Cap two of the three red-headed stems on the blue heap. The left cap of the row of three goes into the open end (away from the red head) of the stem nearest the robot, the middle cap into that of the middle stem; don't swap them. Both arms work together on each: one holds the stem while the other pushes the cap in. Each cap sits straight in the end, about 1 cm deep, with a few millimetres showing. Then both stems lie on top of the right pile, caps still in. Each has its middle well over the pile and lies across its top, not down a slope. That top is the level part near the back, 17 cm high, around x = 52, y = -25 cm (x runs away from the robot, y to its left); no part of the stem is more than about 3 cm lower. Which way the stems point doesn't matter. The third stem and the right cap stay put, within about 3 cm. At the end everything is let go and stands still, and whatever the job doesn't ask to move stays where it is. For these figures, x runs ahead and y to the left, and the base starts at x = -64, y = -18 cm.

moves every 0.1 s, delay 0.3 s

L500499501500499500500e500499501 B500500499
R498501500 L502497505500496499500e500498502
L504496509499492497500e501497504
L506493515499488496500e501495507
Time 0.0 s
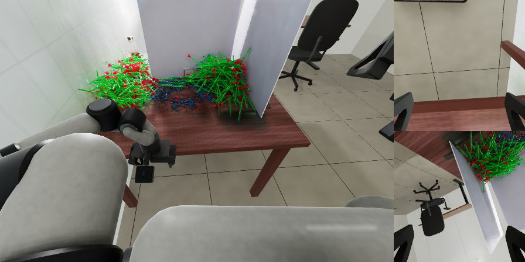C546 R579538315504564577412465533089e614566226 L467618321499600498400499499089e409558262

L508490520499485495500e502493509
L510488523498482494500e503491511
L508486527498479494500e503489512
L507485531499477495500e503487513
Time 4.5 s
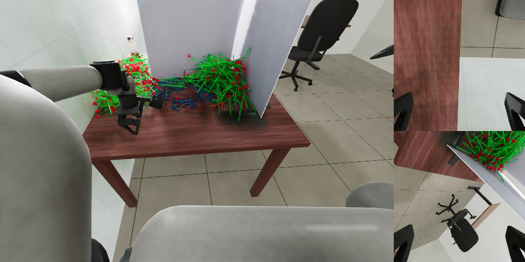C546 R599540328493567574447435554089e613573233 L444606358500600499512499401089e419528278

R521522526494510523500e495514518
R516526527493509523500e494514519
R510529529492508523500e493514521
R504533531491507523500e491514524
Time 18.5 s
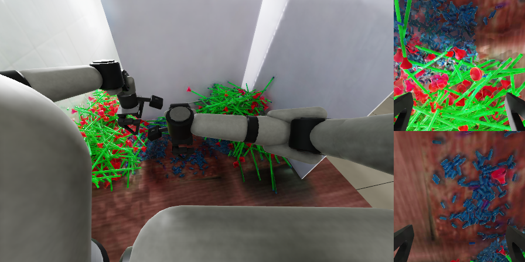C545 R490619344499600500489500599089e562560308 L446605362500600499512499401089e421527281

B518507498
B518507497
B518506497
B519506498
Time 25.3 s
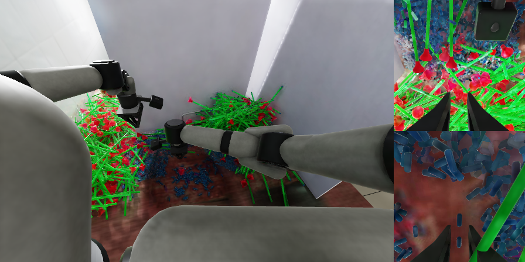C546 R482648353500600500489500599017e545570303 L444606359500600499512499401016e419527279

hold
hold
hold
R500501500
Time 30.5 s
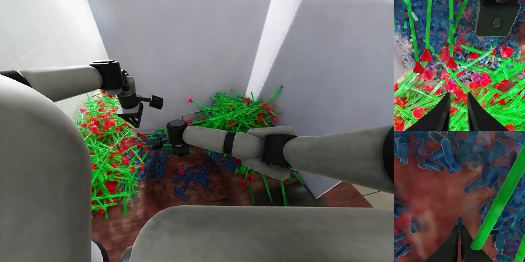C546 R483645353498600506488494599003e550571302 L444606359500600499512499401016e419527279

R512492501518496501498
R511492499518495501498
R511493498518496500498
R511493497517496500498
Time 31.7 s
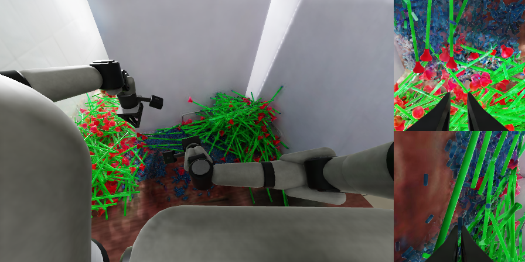C546 R497634356490567574475427563003e573579292 L444606359500600499512499401016e419527279

R508494495516495501498
R507493496516495501498
R508492497517495501498e511511482
R508492498518495501498e510512482
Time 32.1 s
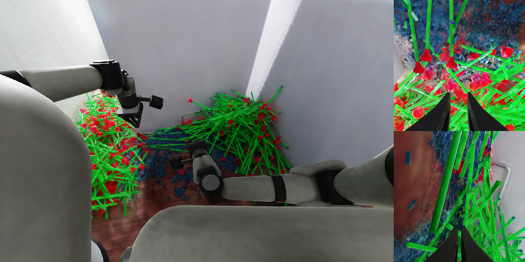C546 R501630355485545588473413540003e579583286 L444606359500600499512499401016e419527279

R510494499515497501498
R509494500513498501498
R506495500509498500498
R504497500506499500498
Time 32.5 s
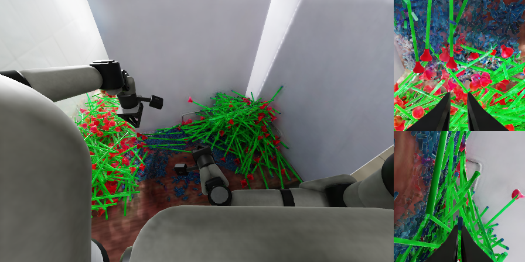C546 R503626353477523595472405516003e583586280 L444606359500600499512499401016e419527279

R501498501503499500498
hold
R500499502
R500498502
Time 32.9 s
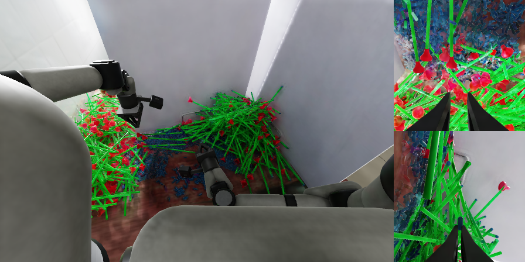C546 R505625353475514596472404507003e584588278 L444606359500600499512499401016e419527279

R500498502
R500499501
R500499501
L507506503e502505505
L526520509500501500500e510517518
L549536515500503500500e520530532
L567547513499504499500e528539538
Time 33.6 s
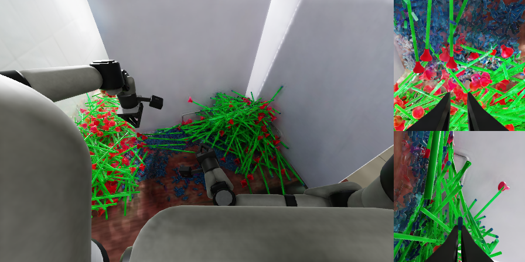C546 R505625353475514596472404507003e584588278 L445606360500600499512499401016e421530281

L569544508499504499500e531538534
L550528505e523526522
L522511503e511512509
L501503502
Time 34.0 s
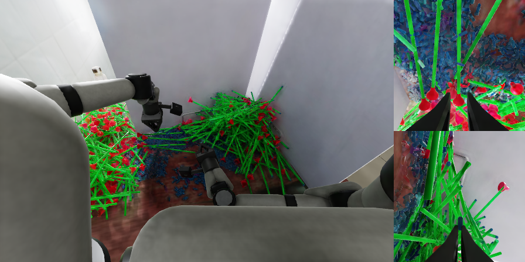C546 R505625353475514596472404507003e584588278 L467621365500600499509499400016e427538290

L494500501
L496501500
L496501500
L497501500
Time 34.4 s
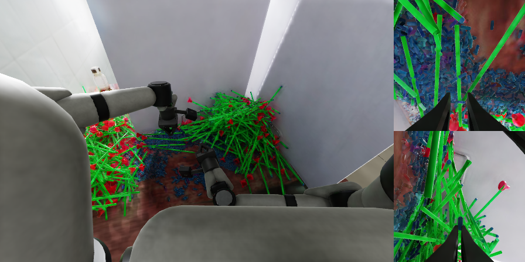C546 R505625353475514596472404507003e584588278 L473624365500600499507499400016e432544294

L498500500
hold
hold
hold
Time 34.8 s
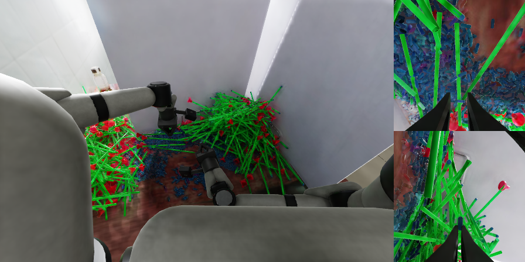C546 R505625353475514596472404507003e584588278 L473624365500600499508499400016e431544294

hold
L500506501500500500506
L501512501500500500506
L503516500
L508516499500500499500
L508515500
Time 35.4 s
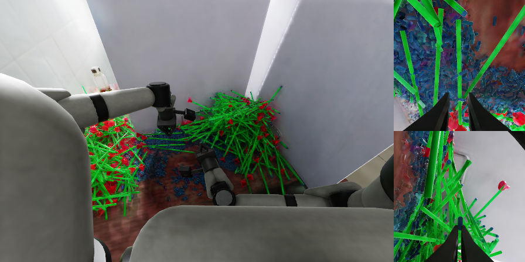C546 R505625353475514596472404507003e584588278 L471626366499600499509500400021e432545294

L507515500
L506513501
L506511501
L506509501500500499500
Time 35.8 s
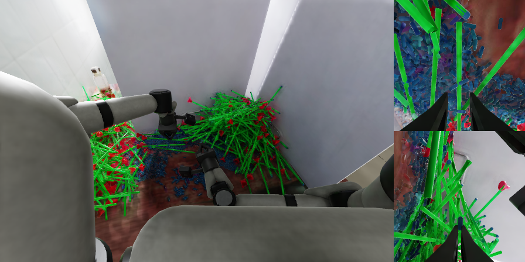C546 R505625353475514596472404507003e584588278 L472632365499600499510499401021e433548295

L507509501
L506508501
L506508500
L505507500
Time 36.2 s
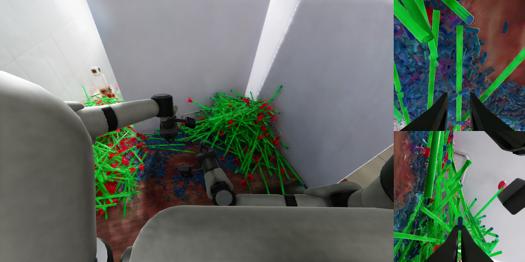C546 R505625353475514596472404507003e584588278 L472636366499600499511499401021e434551295

L506506501
L506506501
L506505501
L505505501
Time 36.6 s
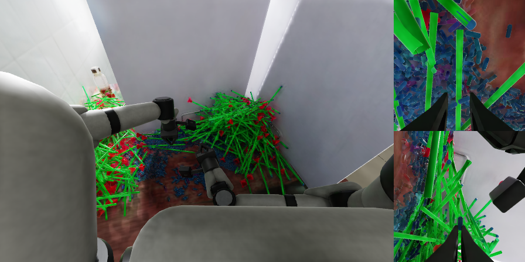C546 R505625353475514596472404507003e584588278 L472639365499600499512499401021e435553296

L505505501
L506505501
L506505500
L506503501
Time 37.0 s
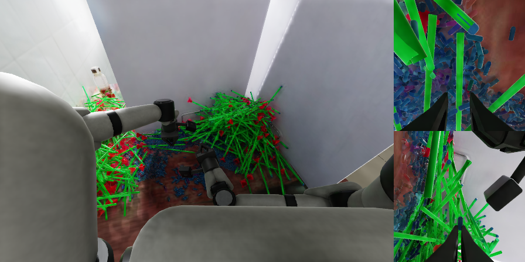C546 R505625353475514596472404507003e584588278 L473641366499600499512499401021e436554296

L505503501
L505504501
L505505500
L505505500
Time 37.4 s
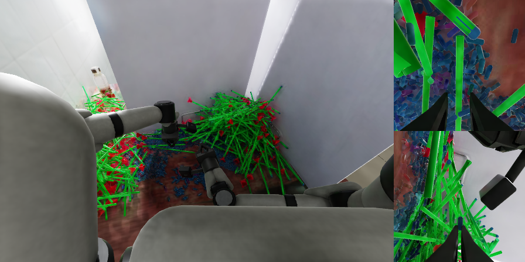C546 R505625353475514596472404507003e584588278 L473642366499600499511499401021e436555296

L505504501
L505503501
L505503500
L505503499
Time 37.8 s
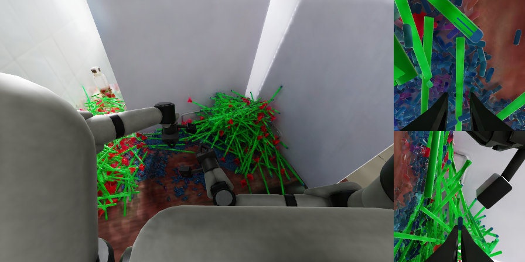C546 R505625353475514596472404507003e584588278 L473643366499600499512499401021e436556296

L505503499
L505503499
L505503499
L505503499
L505503499
L505503499500501499479
L505503499500501499479
L505503497499501499491
L504502498
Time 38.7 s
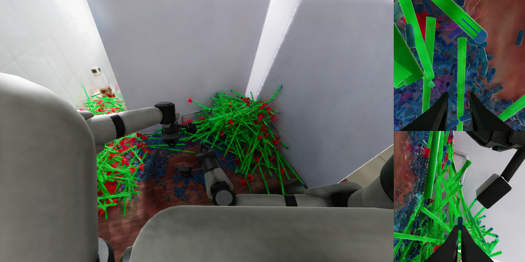C546 R505625353475514596472404507003e584588278 L473643366499600500512500401010e436556296

L504502498
L504502498
R499496500 L503498498
R497493499 L503495498
R495487498 L503484498
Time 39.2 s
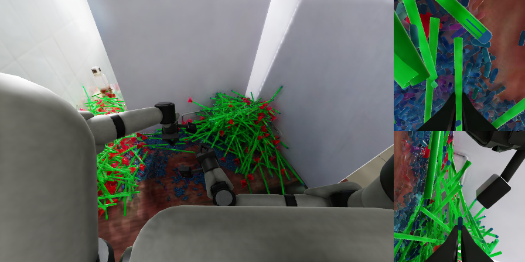C546 R505625353475514596472404507003e584588278 L473643367499600500511500401005e436556296

R495483497 L502475498
R493484496 L500472501
R495489497 L498476502501500500496
R496492497 L499481499
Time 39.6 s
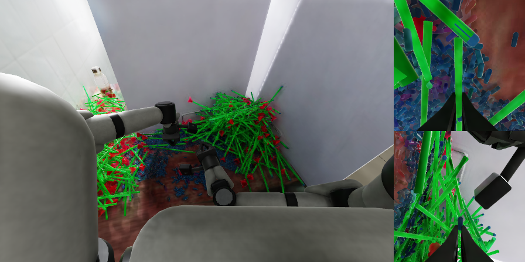C546 R505622354476514596471404507003e584586279 L475640365500600499510499401005e436554296

R495491496 L499482498500501499496
R495492497 L499483498
R494488496 L500480495501505497496
R492485495 L502476493502509494496
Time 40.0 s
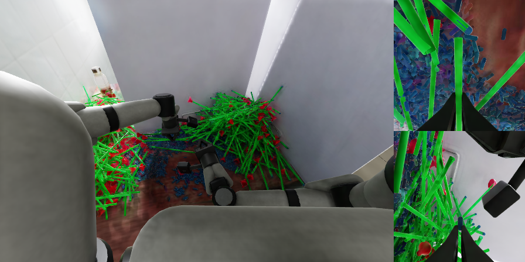C546 R504618354476514596471405507003e585584281 L474633366501600500509500400005e433550295

R491480495 L501476491503512492496
R491480497 L500479491505513492496
R493486497e499499501 L500485492505511493496
R495492497e500503498 L499489494503507495496
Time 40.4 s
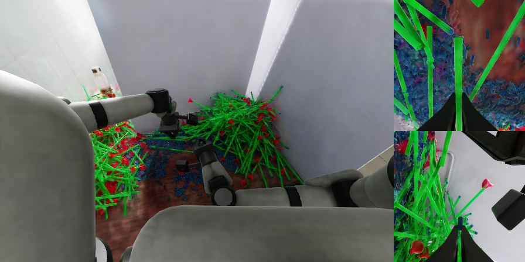C546 R503614353476514596471405507003e585583283 L476626363508600501498501400005e428546291

R497498496 L499493495501505496496
R499499498 L502493496501505496496
R499497498 L502493497502505497496
R498497497 L501493496502504497496
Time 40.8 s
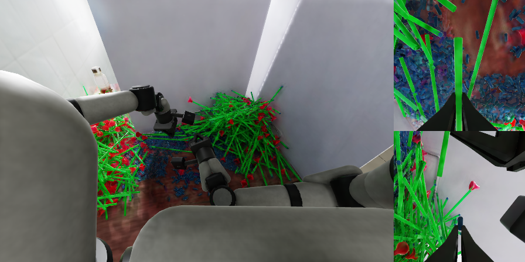C546 R500609352475513596471404506003e584581284 L476622360516599504486506401005e423542286

R499497498 L501494497501503498496
R498498499 L501494498501503498496
R497498500 L502494498502504497496
R497499500e499506495 L502493497502504497496
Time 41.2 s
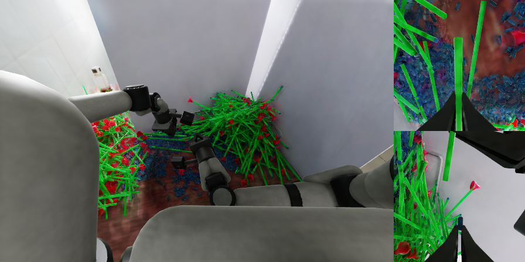C546 R500609352476514596471404506003e584581284 L476620359520598505480509402005e421541284

R496499500e499507495 L501494497501503497496
R497503499 L502494497501503497496
R497502499 L502494498502503497496
R496501500 L501494497502503498496
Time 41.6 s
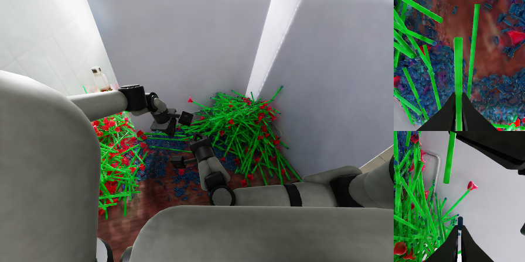C546 R499608352475513596471404505003e584582284 L477619358524597505475511404005e420540282

R494501500 L501494498501503498496
R494501501 L502494498501503498496
R496502501 L501496499
R498501500 L500497499
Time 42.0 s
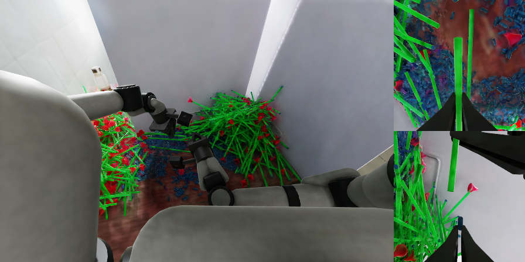C546 R498608352475513596472404506003e583583283 L477617357527596505471513405005e419539281

R499501499e499505496 L501497500
Re500504496 L502497500
R500502499 L502497500
R500502499 L502497500
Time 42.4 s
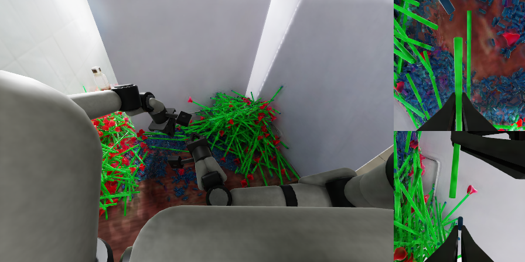C546 R497608353475513596471404505003e582584283 L477617356527596505470513405005e419539280

L501498500
L500498501
hold
hold
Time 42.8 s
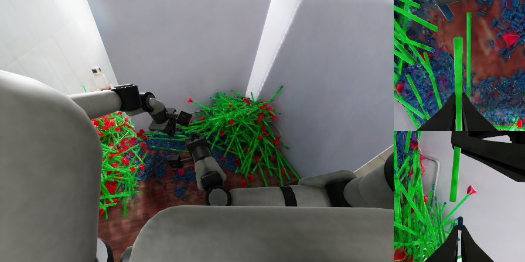C546 R497608353475513596472404506003e582584283 L477617356528596505470514405005e419538280

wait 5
R498502500
R496503499
R493502499
R492502500
R493501501
R494500501
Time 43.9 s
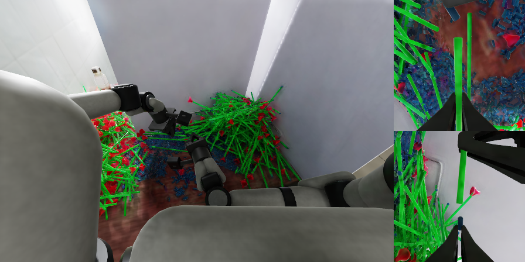C546 R496610352475514596472404507003e582585282 L477616356528596505470514405005e419538280

R494498502
R494498503
R496498503e496505497
R497498502e497505497
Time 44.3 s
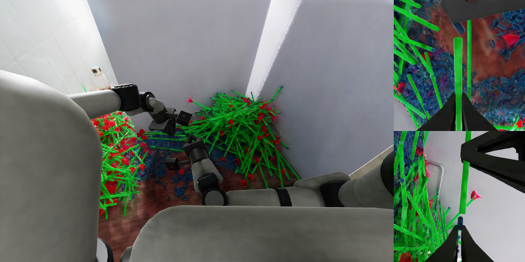C546 R494611352475515596472404507003e580586282 L477616356528596505470514405005e419538280

hold
hold
hold
hold
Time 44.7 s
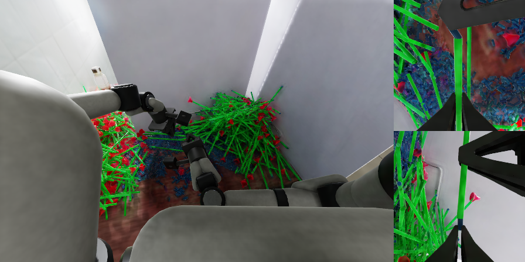C546 R494611353475514596472404507003e579587282 L477616356528596505471514405005e418538280

R499499500
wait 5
R499499501
R498499503
R498499504
R499499505
R498500504 L501500496498494499496
R498501502 L501501493497489499496
R497502500 L502502489496487498496
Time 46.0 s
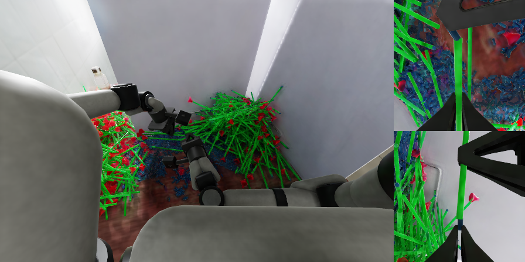C546 R493610354475514596472404506003e578588282 L477616357528596506471514405005e418538280

R497502499 L503502489496488498496
R498501499 L504500492497493499496
R499502498 L505500493497494499496
R499501498 L506501491497492498496
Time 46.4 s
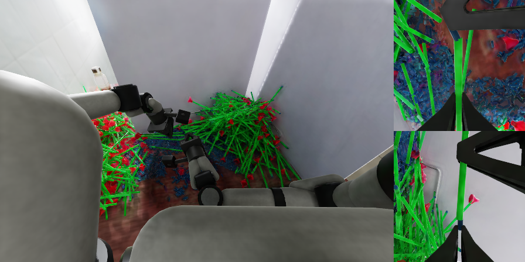C546 R492611354475514596472404506003e578588282 L475617355527596507489510401005e418538279

R499501498 L506501491497491498496
L505500492497493499496
R500501499 L505500493497494499496
R500501498 L506500492497493498496
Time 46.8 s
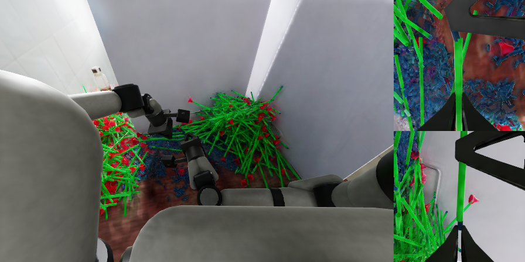C546 R492610354476513596472404506003e577588282 L475616353527596508501508400005e418537279

R500501498 L506500492497492498496
R500502497 L505501492497492499496
R500503496 L505502492497492499496
R500502496 L506501492497492498496
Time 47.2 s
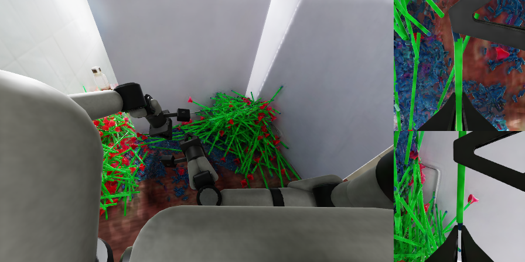C546 R492610354476513596473404506003e577588282 L476616351527596508512505401005e417537279

R500502497 L505501492497492498496
R500502496e500504495 L504501493497492499496
R500502496e500504495 L504501495498496499496
R499503496 L504501498
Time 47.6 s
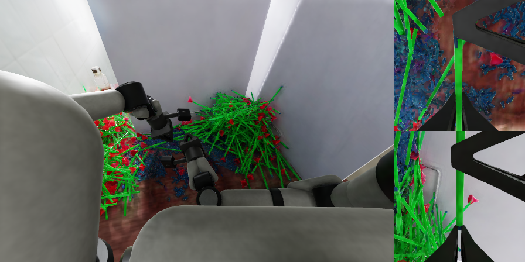C546 R492610353476513596472404506003e577589282 L476616349527596508524501403005e417538279

R500503498 L504499501
L504498502
L504498502
L504498502
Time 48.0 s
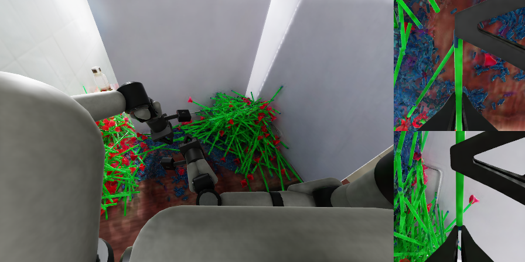C546 R492611352476513596472404506003e577589281 L476617347527596507529499404005e417539279

L503499501
L503499501
L502499500
L502499500
L502499500
R500501500500500500514 L502499500
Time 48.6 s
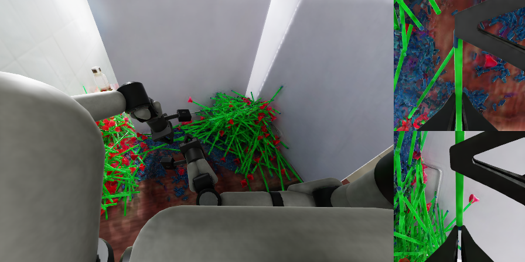C546 R492611353476513596472404506003e577589281 L477617348527596507528499404005e417539279

R499500500500500500511 L502499500
R499500499500500500508
R498498499
R498499499
R498499499
R503498501
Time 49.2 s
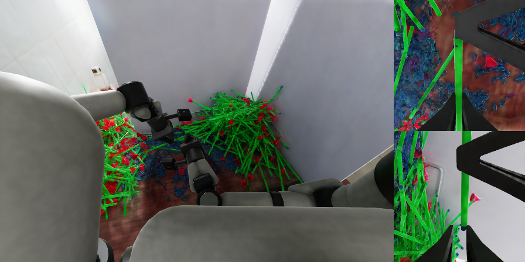C546 R492612353476513596471404506013e578589281 L477617348527596508528500404005e417539279

R508496502
R512494506
R514494509 L498501499
R510496506 L496502499
R508496506 L495502499
R505497504501501500488 L494502500
R505497504501501500488 L495501500
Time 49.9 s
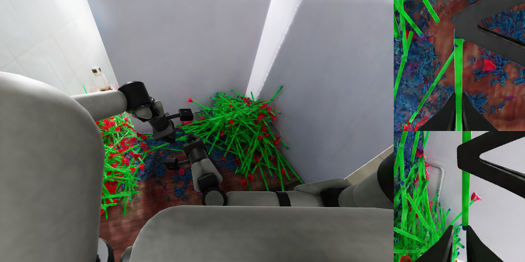C546 R495611353474514596471404507013e580588280 L479616348529595508527500404005e418539279

R506500504 L496501500
R506500504 L497501500
R505499504 L497501500
R500499503 L498501500
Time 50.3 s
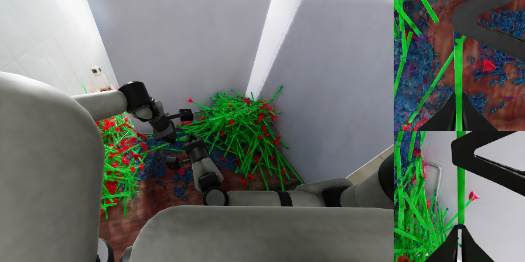C546 R495610353474513596472404506003e581588280 L479616348529596508527500404005e418539279

R497500501 L498500500
R494500500
R492502498
R491503497
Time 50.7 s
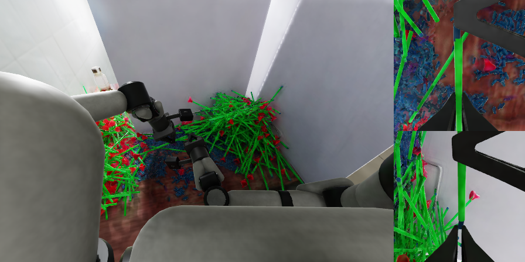C546 R495610353474514596472404506003e581588280 L478616348528596508527500404005e417539279

R490502496
R492501496 L502500498
R495500497 L503500498
R499499499 L503500498
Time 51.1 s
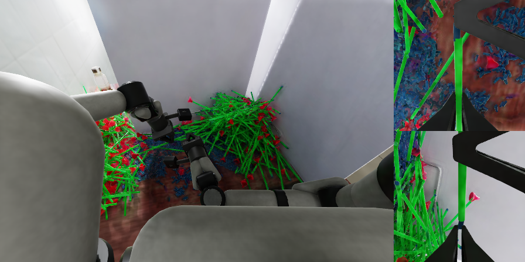C546 R493611354475513596472404506003e579588281 L477617348527596508528500404005e417539279

R502498499 L503500498
R504497500 L503500498
R506499500 L503500499
R507500500
R507499501
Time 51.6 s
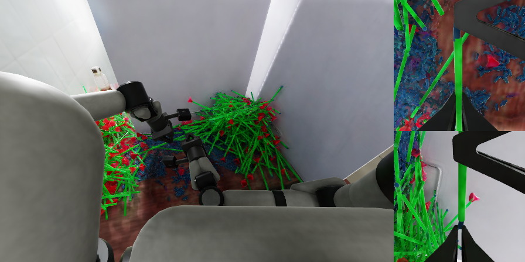C546 R494611354475513596472404506003e579589281 L477616348527596508528500404005e417539279

R505499502
R503499502 L498500501
L498500502
L498499502
